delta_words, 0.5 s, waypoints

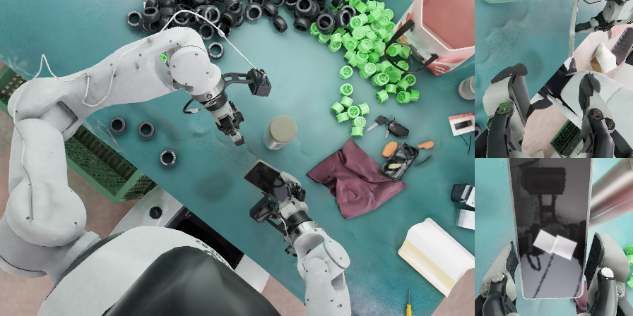R 98 1070 -9, -41 54 73, 66 -38 65, 76. L -1 961 112, 40 76 -52, 25 -63 -73, 51. Camera 1212, 0 100 5, 100 0 0

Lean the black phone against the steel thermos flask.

R left 21 up 15 away 29 tipaway 6 ccw 2 tipleft 1 close 32 L right 22 down 28 near 37 tipnear 3 cw 2 tipleft 1 close 1
